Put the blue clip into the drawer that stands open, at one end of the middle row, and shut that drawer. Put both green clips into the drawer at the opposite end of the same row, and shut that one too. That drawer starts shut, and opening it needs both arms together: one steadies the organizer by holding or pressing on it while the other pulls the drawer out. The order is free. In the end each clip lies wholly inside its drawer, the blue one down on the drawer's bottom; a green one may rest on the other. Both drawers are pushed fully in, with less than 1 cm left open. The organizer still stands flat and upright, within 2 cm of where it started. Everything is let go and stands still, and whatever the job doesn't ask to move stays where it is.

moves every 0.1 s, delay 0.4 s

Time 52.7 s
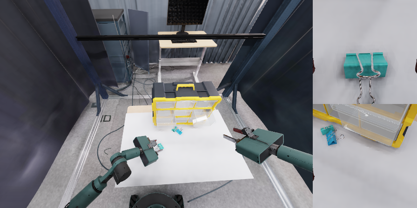C551 R586623302464564567588500547062e645618201 L502674303565564540552500415062e411638217 E500551

L502505501501499500500
L504511503501498500500
L504514503500498500500
L504513503500497500500
L504513503
L504513503500498499500
L502507502
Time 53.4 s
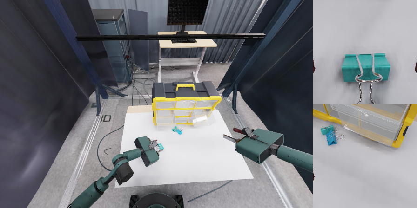C551 R586623302464564567588500547062e645618201 L503677304565564542554501416062e412638215 E500551

L502507501
L503512502
L502508502500500500470
L501501501500499500470
L501499500500499500484
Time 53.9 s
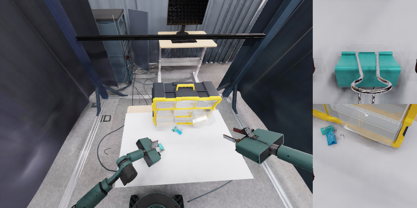C551 R586623302464564567588500547062e645618201 L505682305564563544556501417062e415637214 E500551

L500500500500500500492
L500501500500500500492
L500500500500500500492
L500482500
L500465501
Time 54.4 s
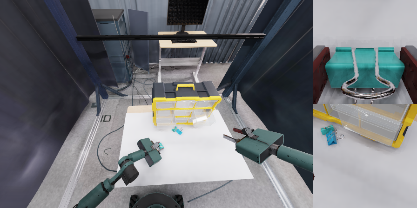C551 R586623302464564567588500547062e645618201 L506685306563563545557501418041e416637215 E500551

L500456502
L500453504
L500448506
L500446507
L500446508
L500444509e528491518
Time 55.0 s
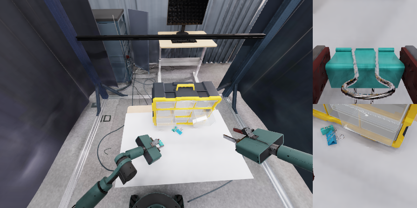C551 R586623302464564567588500547062e645618201 L505670307563564544557501418040e418637216 E500551

L500443509e532488520
L500445508
L501467506
L501490503
hold
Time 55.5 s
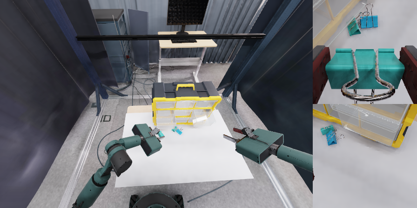C551 R586623302464564567588500547062e645618201 L505645310563564544557500418040e426635222 E500551

hold
hold
L502500500499500500490e502499503
L507499501496498501490e505496510
L512498502492496501490e509492518
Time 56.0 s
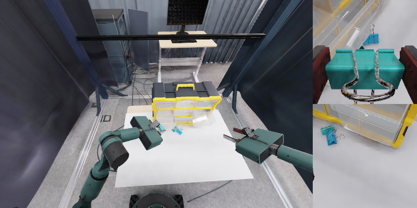C551 R586623302464564567588500547062e645618201 L505630312564563545557501418040e434631230 E500551

L516495504490495502490e513488525
L518492504490493503490e515485529
L519489505490491504490e517481531
L516488505490489505490e518478531
L513486505491488505490e517477530
L509488505492488505490e515477526
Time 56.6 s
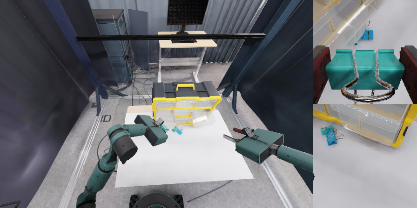C551 R586623302464564567588500547062e645618201 L510630313559570540563491423040e438627237 E500551

L507487504495489505490e514479521
L504488503497492504490e511483516
L502492502498495503490e506489510
L501497501e502496504
hold
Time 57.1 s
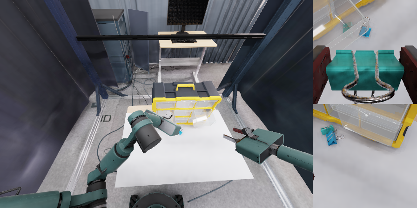C551 R587623302464564567588500547062e645618201 L517624315544582537579485441040e446617252 E500551

hold
hold
hold
L500502503500499500490e499499502
L501506509498494502490e500494508
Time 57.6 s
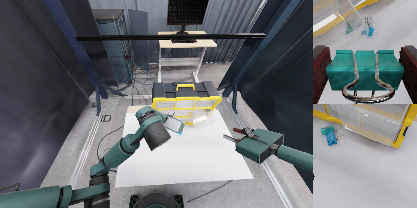C551 R587623302464564567588500547062e645618201 L518622316539584538583486446040e449612256 E500551

L501510516496488505490e503485516
L499512523496483507490e504479521
L496513528497480507490e505474524
L491512531497477507490e505472523
L486510529498477507490e506471521
L485505526499479506490e505473518
L486504521500483505490e504478513
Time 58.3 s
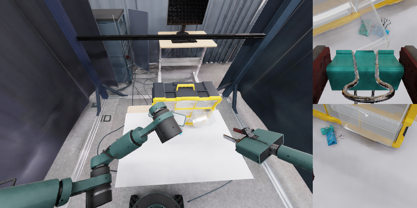C551 R587623302464564567588500547062e645618201 L518627323524589539593490466040e450605263 E500551

L491501513501490502490e502487508
L496499505501496501490e500496503
hold
hold
hold
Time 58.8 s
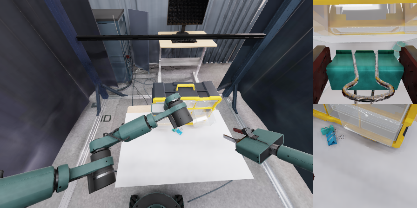C551 R587623302464564567588500547062e645618201 L511632336499591541600500502040e452593272 E500551

hold
L499504502
L497509504499501499490
L497512503
L499514501
L500515500e503507492
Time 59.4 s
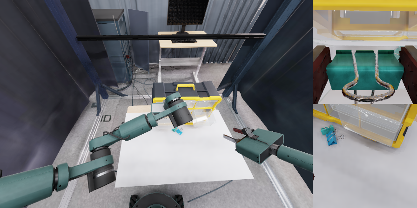C551 R587623302464564567588500547062e645618201 L511632337498591541600500504040e452592272 E500551

L500515500e504508491
L500515499
L500511499
L500511500
L500513500
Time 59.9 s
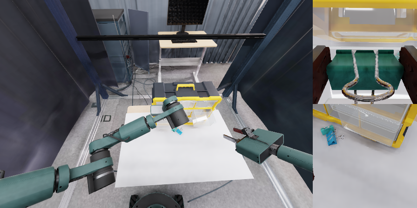C551 R587623302464564567588500547062e645618201 L510638338499591541600499504040e451595271 E500551

L499516499
L499515500
L500514500e503505492
L500511500e504504492
L500506499500500500514
